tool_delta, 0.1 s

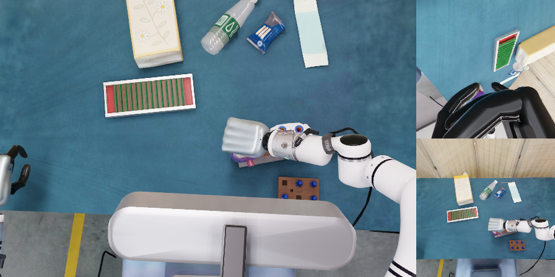R 91 995 159, 9 93 -36, -95 18 24, 15, tips -20 104 108, -41 119 136, -43 79 92, -54 79 74, -68 84 61. L -414 931 125, 62 67 40, -6 -47 88, 16, tips 28 98 114, 53 114 133, 49 78 87, 63 78 74, 72 83 55. Camera 1117, 0 98 19, 100 0 0

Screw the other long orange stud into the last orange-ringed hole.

R501498502482502495485t500500500i500501500 L500500500500500500502t500500500i500499500r500500500
